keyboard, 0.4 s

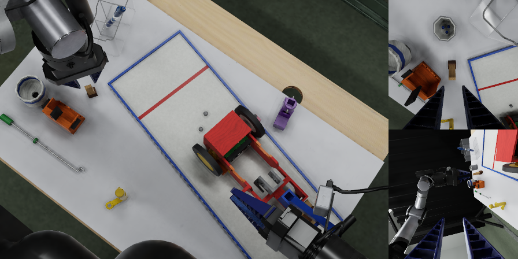R 72 937 117, -73 16 67, 3 98 -20, 34. L -228 1100 377, 1 100 -1, 94 -1 35, 33. Camera 1197, 0 97 24, 100 0 0

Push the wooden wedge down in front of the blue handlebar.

R> x1 L> w1
